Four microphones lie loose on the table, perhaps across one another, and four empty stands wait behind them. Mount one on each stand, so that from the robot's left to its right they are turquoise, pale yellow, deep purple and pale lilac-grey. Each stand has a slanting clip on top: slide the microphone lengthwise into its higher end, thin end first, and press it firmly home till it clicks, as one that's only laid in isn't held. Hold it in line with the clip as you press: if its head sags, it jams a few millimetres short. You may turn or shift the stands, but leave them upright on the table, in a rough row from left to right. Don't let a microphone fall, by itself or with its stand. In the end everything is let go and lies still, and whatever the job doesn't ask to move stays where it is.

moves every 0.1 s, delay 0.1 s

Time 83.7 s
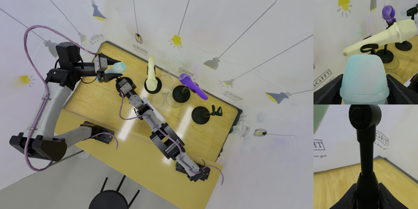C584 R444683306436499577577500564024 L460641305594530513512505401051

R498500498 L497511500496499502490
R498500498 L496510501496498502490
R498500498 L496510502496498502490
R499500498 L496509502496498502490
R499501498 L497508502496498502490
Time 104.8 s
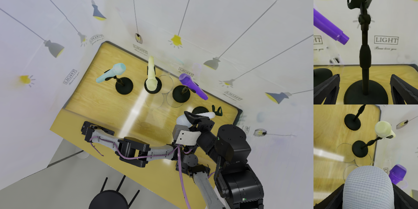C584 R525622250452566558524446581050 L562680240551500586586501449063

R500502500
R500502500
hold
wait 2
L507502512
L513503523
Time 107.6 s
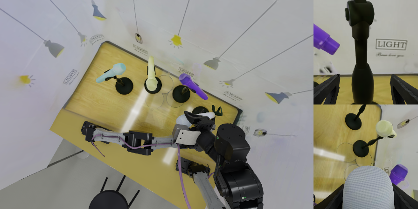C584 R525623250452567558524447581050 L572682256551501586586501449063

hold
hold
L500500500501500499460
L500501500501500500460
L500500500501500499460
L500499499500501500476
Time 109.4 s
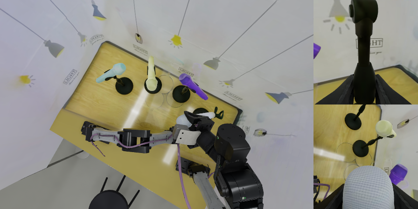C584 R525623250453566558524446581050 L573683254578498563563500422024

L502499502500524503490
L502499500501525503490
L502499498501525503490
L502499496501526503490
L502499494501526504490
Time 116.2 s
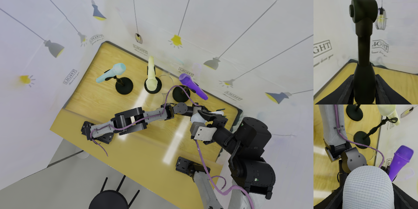C584 R540632251450566555523449583050 L574682254598501482482501402024

R517516503
R519516503
R518517504
R518517505
R519518505
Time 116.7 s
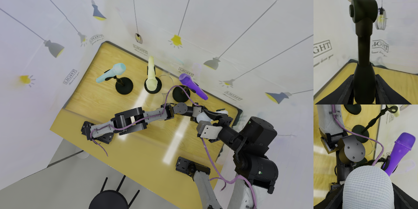C584 R548636252451566557524448582050 L574682254598501482482501402024

R517516504
R514515502
R513515502499498500490
R514516502499498499490 L500501499
R515517503499500497490 L499502498500501500490
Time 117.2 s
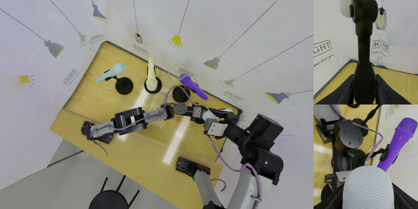C584 R555641254451566556523448582050 L574682254598501482482500402024

R516517503498502496490 L499502497501502500490
R520518503499505493490 L498503495501503500490
R526522505498508491490 L498505493501504501490
R531526505499513490490 L497506491501505501490
R536529505500517488490 L497506490501505501490
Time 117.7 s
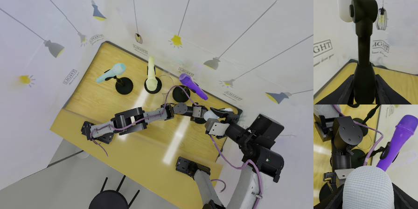C584 R556642254450564558523445581050 L574682254598501482482499402024

R536528505496514488490 L497506490501505501490
R535525506491510488490 L497506490501505501490
R532523505486506488490 L497506491500505501490
R532524504483503486490 L497506491501505501490
R531526502486503485490 L496506490501506501490
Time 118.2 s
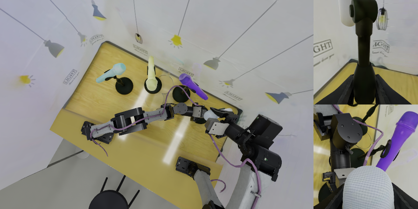C584 R557643255449565557524447582050 L574682254599501483483499401024

R531526500489505485490 L496506489502506501490
R522519499495506488490 L497505491502505500490
R515514499499506492490 L498504493502504500490
R511511499500507494490 L498503494502504500490
R507507498501505496490 L499502496502503500490
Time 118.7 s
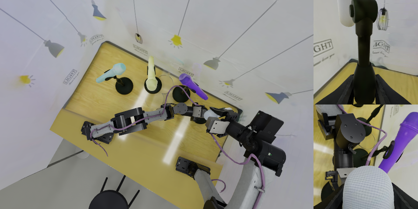C584 R557643255448567554520448583050 L574682254599501483483499401024

R504504499500504498490 L499502497502503500490
R501502499500502499490 L500501498502502500490
R499500499500501500490 L500501499
R497499498501500501490 L500500499
R496498498 L500500500502501499490
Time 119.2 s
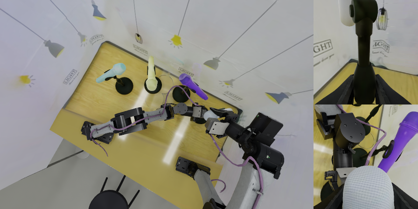C584 R557643255449566555522448583050 L574682254599501483483499401024

R499500498
R501502499 L500500500
R503503499
R501503499
R501503499
R501503499
R501503499
R501503499
R501503500
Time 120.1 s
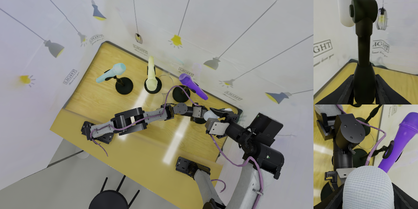C584 R556643254448566555522448583050 L574682254598501483483500402024

R501503501
R501503501
R501503501
R502503501
R502503501
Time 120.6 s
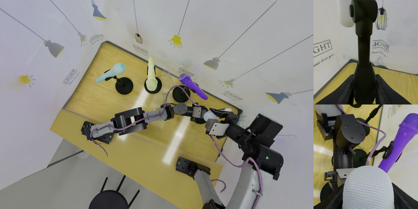C584 R556643254448565556522447582050 L574682254598501482482500402024

R502503501
R502503501
R502503501499501499535 L500500500500500500537
R502503501499501499535 L500500499500500500537
R501502500499501499530 L501500500500500500529
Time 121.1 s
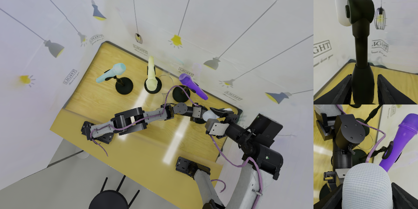C584 R557644255448565556522446582068 L573682253598501480480502402045

R499500497 L501499504498497500500
R498499495 L501500506497497500500
R498499495 L501499506497497500500
R497499496 L501499505497497500500
R500495494 L494499506497497500500
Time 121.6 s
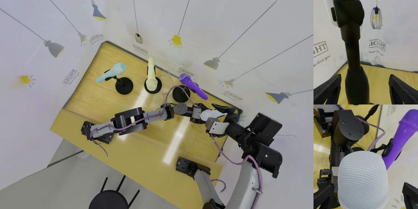C584 R557645255449565556522447582084 L573682252598501479479503402060

R503491492 L487498507498498500500
R508484488 L473496508
R511478486 L463486508
R511477483 L458468512501499494500
R509478482500497501500 L458449516502499489500
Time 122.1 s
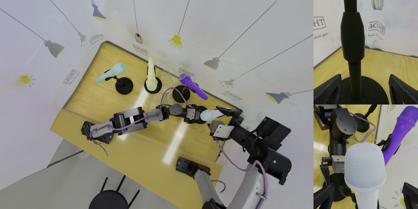C584 R562640251453567557523446581084 L563694253597512481481496402060

R505479484500498503500 L458443514503500487500
R501478486500499504500 L457448511503501487500
R497482489500499504500 L465458507503502489500
R491478488503500504475 L472465504504502491500
R487476487505501505475 L478469501504502491500
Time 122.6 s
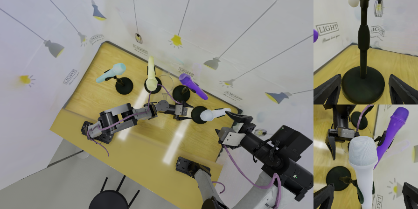C584 R565633246454567558524447581073 L548687257598507483483497402060

R488479489506501504487 L484470500504502492500
R485480489507499503500 L498472497504502492500
R485484491506498504500 L508474497505502492500
R485488493505498504500 L513475495505502492500
R487491494504498504500 L515479495505501493500
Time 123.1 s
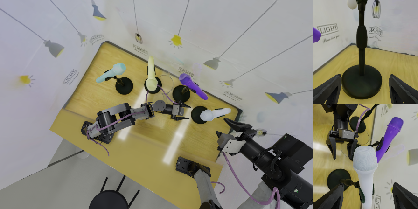C584 R562629242454564561525443579060 L547685257598505482482498402060

R487493494503498504500 L513487493504501495500
R488494495503497504500 L510496493503501497500
R489495496503497505500 L509499497502500498500
R489496496503497504500 L509499499502500498500
R489495496503497504500 L509496498503499498500
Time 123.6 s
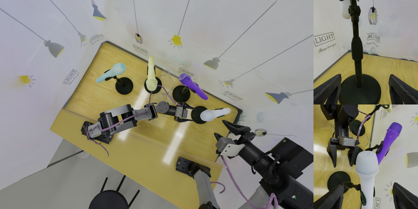C584 R560628241452563562525442578060 L551683254598502480480501402060

R489494496503497503500 L509495498503500498500
R491494497503498503500 L506496498502500498500
R492495498503498503500 L504497500
R493496498502498503500 L502498501
R493496499502498503500 L501496501
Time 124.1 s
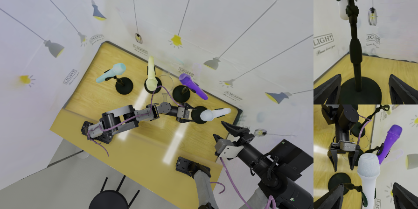C584 R559627240452562562525441577060 L553683253598501479479501402060

R493496500502498503500 L501495501
R494497500502498502500 L501495501
R496497499 L501496501
R497498500 L501497500
L500497500
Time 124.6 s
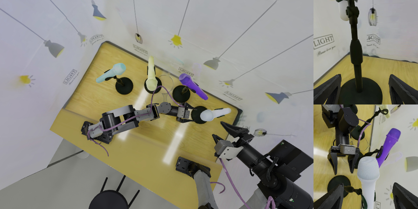C584 R558626240450560563525441577060 L553683253598501480480502402060

hold
hold
hold
hold
hold
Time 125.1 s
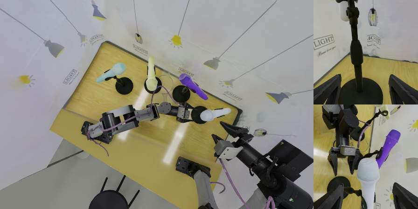C584 R557626240450560563525441577060 L553682253598501480480503402060

hold
hold
hold
hold
hold
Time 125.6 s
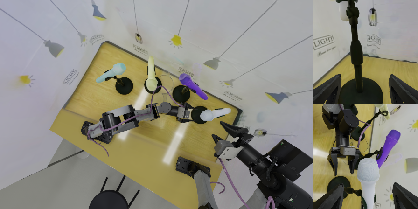C584 R557626240450560563525441577060 L553682253598501480480503402060

hold
hold
hold
hold
hold
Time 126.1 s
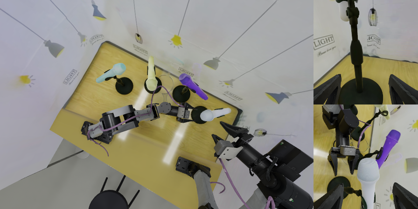C584 R557626240450560563525441577060 L553682253598501480480503402060

done
